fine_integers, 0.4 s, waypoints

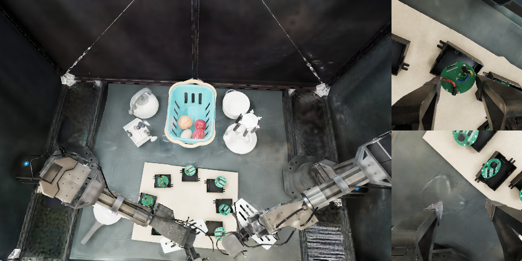R -158 -190 132, -4 8 -100, 75 66 2, 54. L -206 8 60, -7 0 -100, -46 89 3, 41. Camera -149 -20 959, 34 1 -94, 4 -100 1
-15833,-19048,13243,-12611,-28015,-808,5428,-20562,800,5970,7319,-29897,-229,4133

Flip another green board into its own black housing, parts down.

-15816,-19038,13255,-12610,-28015,-819,5440,-20432,896,4125,7155,-30038,-452,3006
